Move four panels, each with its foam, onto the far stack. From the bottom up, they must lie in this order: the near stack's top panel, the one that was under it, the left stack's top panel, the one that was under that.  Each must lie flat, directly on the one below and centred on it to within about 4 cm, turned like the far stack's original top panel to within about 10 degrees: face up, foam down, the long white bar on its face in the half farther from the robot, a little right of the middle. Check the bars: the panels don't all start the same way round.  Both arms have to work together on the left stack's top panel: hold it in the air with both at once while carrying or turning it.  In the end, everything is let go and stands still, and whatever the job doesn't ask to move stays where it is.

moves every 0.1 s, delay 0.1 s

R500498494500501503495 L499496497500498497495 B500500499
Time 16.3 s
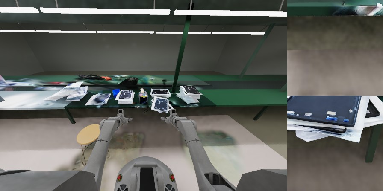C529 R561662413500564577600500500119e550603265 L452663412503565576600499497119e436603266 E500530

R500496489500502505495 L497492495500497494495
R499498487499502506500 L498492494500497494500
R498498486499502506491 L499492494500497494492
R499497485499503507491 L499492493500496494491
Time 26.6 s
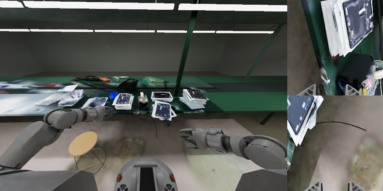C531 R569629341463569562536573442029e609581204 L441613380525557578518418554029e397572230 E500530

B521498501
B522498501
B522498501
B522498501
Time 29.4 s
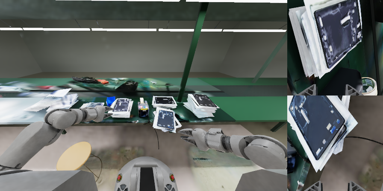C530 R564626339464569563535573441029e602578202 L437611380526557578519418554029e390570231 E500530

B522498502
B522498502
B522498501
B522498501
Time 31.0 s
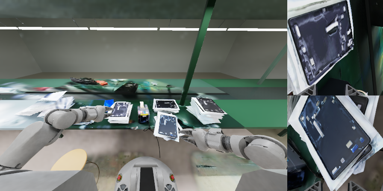C530 R564625345464569563535573441029e602577207 L437610385526557578519418554029e390569237 E500530

B521498501
B521498501
B521498502
B522498501
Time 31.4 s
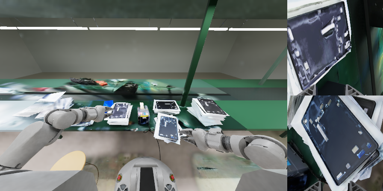C530 R562629339464569563534573441029e599581202 L435613381527557577519418554029e387572233 E500530

B522498501
B522498501
B522498501
B522498501
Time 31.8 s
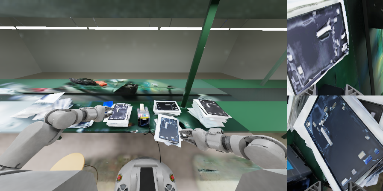C530 R564628339463569563535573441029e602580202 L437613380526557578519418554029e390572231 E500530

B517498501
B512498501
B507498501
hold
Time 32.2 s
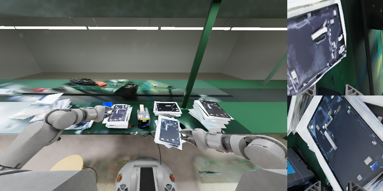C530 R563626340463569563535573441029e601578202 L436611380526557578519418554029e389570231 E500530

hold
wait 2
R501502500501499501500 L505501499501501499500
R502503499502499501500 L511501497502502499500
R503505498502499501500 L515503495502502499500e497494496
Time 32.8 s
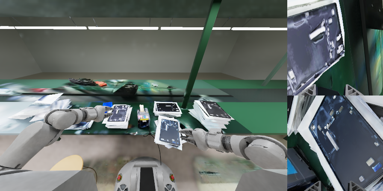C530 R563626340462567564535574443029e601577202 L437611380527556578518417553029e389569231 E500530

R504506498502499501500e506490493 L516503495502502499500e496492497
R504506498503499502500e506490494 L515504495502502499500
R505508497503498501500 L515504495502503499500
R504508497502498501500 L515504495503503499500
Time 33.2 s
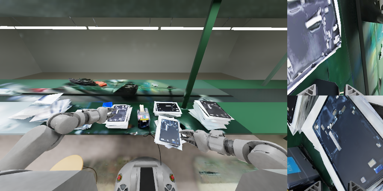C530 R564628339459563566534578447029e602575200 L443611378530553579519415549029e389569229 E500530

R505507498502499501500 L516503495503502499500
R505507498503499502500 L517504494502502499500
R505507497503499502500 L516502495502502499500
R505507497503499502500 L515502496503502499500
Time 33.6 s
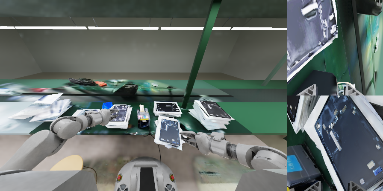C530 R565629339456559568532581451029e601575198 L449612377533549580519413546029e390570227 E500530

R504506498503499501500 L514502496503502499500
R504507498502499501500 L514503495502503499506
R503507498502498502500 L515503495502503498506
R502507498503498502500 L516503495502502498500
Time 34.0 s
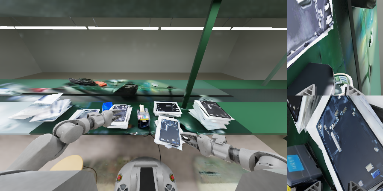C530 R567631339454555569531583454029e600575198 L455612376537545581519411541034e391571226 E500530

R502507499504498502500 L515504495502502499500
R502506498503498502500 L515503495503502499500
R503506498503498502500 L516503495503503499500
R502506499503498502500 L516503494502503499500
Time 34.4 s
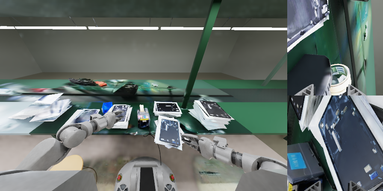C530 R568633338450550571530586459029e599576199 L461613374540541582518409537034e392572225 E500530

R502506499503499502500 L513503495502502499500
R502506499503499502500 L514503496502502498500
R502506499503499503500 L515503495502502498500
R502506499503498503500 L514504495502502499500
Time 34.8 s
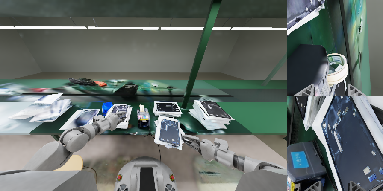C530 R569635338448545572527589464029e599577200 L466613373543538582517407534034e393574224 E500530

R502506499503498502500 L515504495502502499500
R501506499502498502500 L515503495503502499500e507508497
R501506499503498502500 L515503495503502499500e508508496
R502506499503498502500 L515504495502503498500
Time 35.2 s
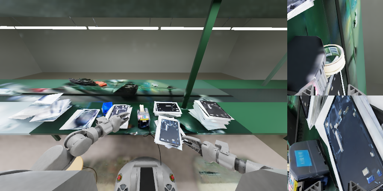C530 R570637337445540573525591468029e599579202 L472614371545534582517406530034e395575223 E500530

R501506499502498502500 L513504496502502498500
R501506499502498502500 L513503496502502499505
R501506499503498502500 L515502496502502499505
R502506499503498503500 L515503496502502498500
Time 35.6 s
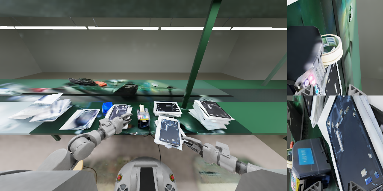C530 R571638337442537573523593472029e599580204 L476615369548531582516405527037e396577223 E500530

R502506499503498503500 L515502496502502498500
R502506499503498502500 L515502496503503499500
R501506499503499502500 L515502497503503499500
R501506499503499503500 L515503497502502498500
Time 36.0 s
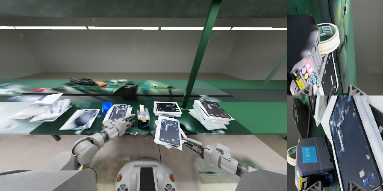C530 R573640337440530574520595477029e600582207 L483615368552527581514404523038e398579223 E500530

R501506499502498502500 L513502497502502498500e508508499
R502505500502498502500 L513501496502502499500
R502505500503498502500 L515502496503502499500
R502506499503498503500 L516502496503502498500
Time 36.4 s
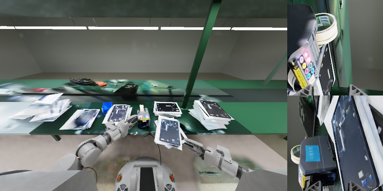C530 R574642336437525574517597481029e601584210 L488616366554523581513403519038e400581223 E500530

R502506499503498503500 L515502497502502498500
R502506500502498502500 L515502496502503498500
R502506500502498502500 L516502496503503498500
R502505500503498502500 L515503496503502499500
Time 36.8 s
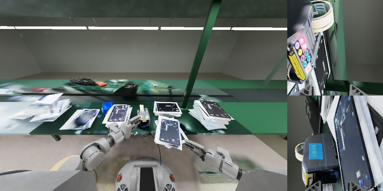C530 R574644336435521573514598485029e602585214 L493616365557519580511402516038e402583224 E500530

R503505500503499502500 L514502497502502499500
R503505501503499502500 L513501497502502498500
R503507501502499502500 L515501497502502498500
R503506502502499502500 L516502496502503498500
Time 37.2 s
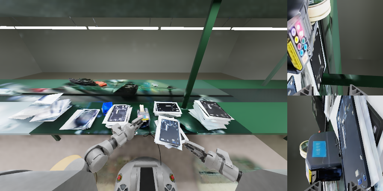C530 R575645335433515572511599489029e602586218 L499617363560515579509401513038e403584225 E500530

R503506501503498502500 L515502496503503498500
R503506501503498502500 L515502496503502499500
R504506502503499502500 L516502496502502498500
R504505502503499502500 L515501497502502498500
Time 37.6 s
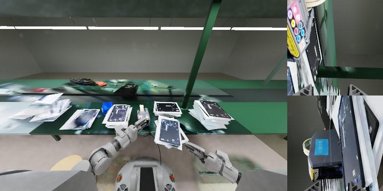C530 R576648335431509571507600493029e603588224 L505617361563510577506401509038e405587226 E500530

R503505502502499501500 L513502497502502499500
R502506503 L513502497502502499506
R500508502 L512502497502502498506
R499508502501499500500 L511501497
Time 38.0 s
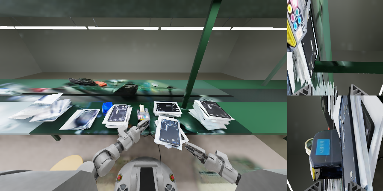C530 R577650335430507571505600495029e603590228 L510618360565507576504400506043e407588227 E500530

R499508502 L510501498501502499500
R500507503 L510501498
R500506502 L509501498501502499500e507505500
R499505501 L508501498e508505499
